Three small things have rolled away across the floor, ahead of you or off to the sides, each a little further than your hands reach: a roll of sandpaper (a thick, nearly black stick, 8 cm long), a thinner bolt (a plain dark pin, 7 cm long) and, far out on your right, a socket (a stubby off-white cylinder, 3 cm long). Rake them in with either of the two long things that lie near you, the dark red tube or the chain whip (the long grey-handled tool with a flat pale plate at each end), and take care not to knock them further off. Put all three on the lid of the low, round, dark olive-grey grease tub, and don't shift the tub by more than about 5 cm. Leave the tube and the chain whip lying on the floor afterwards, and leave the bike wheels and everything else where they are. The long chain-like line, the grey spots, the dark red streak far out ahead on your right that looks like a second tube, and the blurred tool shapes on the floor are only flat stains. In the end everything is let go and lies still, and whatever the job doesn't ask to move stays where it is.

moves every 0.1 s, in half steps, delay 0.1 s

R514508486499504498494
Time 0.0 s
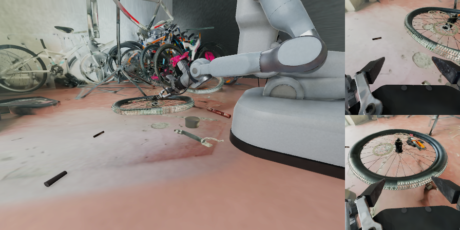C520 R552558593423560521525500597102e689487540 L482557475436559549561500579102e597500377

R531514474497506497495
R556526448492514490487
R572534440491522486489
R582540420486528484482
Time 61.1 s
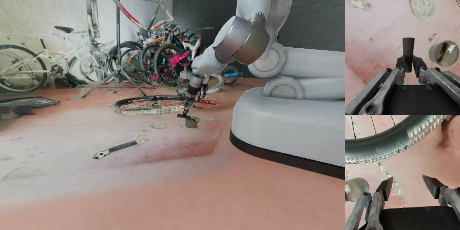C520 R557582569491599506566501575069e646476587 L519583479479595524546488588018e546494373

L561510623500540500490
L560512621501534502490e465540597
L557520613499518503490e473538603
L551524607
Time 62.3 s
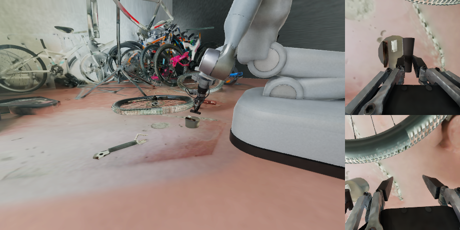C520 R557582569491599506566501575069e646476587 L538591516484595528565489575018e542507405

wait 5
L497516499
L497532499
L498538494
L501534497e479492507
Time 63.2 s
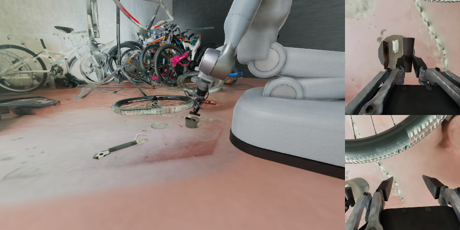C520 R557582569491599506566501575069e646476587 L537595515484595528565489575018e541507406

L502524499e476490509
L497516499
L497508499500500500514
L500504500501500497512
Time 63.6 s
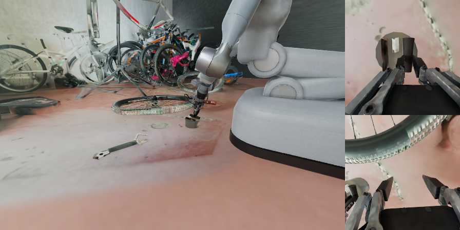C520 R557582569491599506566501575069e646476587 L538599515484595528565489575018e538506407

L501500502502500499510
Le491496503
Le491496503
hold
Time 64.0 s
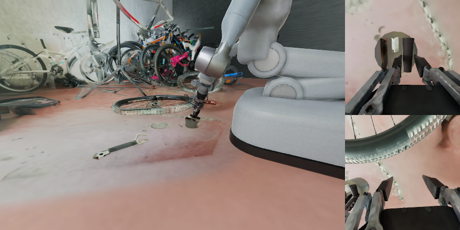C520 R557582569491599506566501575069e646476587 L538599515485595529565488575028e538506407

hold
hold
L500476500
L500452500
L488436489502500499505
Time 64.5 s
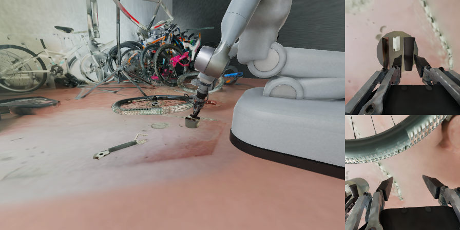C520 R557582569491599506566501575069e646476587 L538595514485595528565489575028e536504404

L475434473502500499505
L449444435501500502520
L437452412503502501517e453432409
L429468396502500499526e454418400
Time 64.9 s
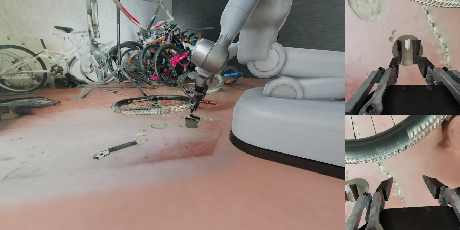C520 R557582569491599506566501575069e646476587 L529585502485595528565488575046e532497393

L428476398501500502518
L446486419500500500518
L460490440500500500510
L481494471502500499505
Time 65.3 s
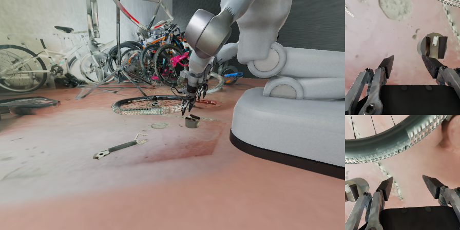C520 R557582569491599506566501575069e646476587 L518582484485595528565489575068e526485378

L495496491
L503498503
L501498504
hold
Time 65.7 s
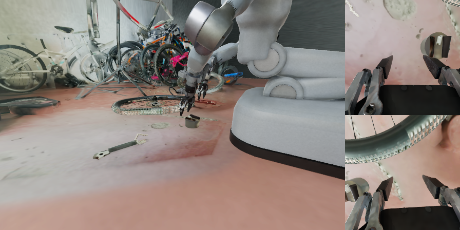C520 R557582569491599506566501575069e646476587 L517582483485595528565488575069e526482375

hold
hold
hold
hold
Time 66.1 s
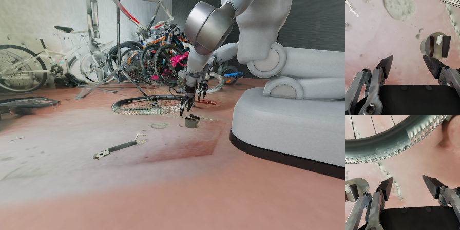C520 R557582569491599506566501575069e646476587 L517582483485595528565488575069e526482375

hold
hold
hold
hold
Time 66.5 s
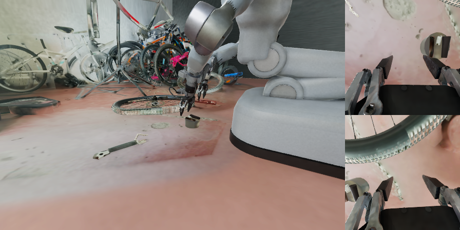C520 R557582569491599506566501575069e646476587 L517582483485595528565488575069e526482375

hold
hold
hold
hold
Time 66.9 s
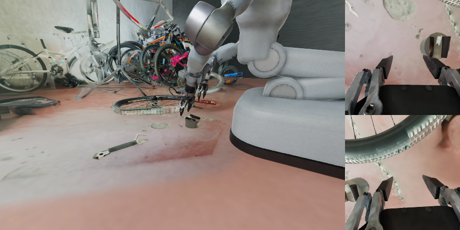C520 R557582569491599506566501575069e646476587 L517582483485595528565488575069e526482375

done
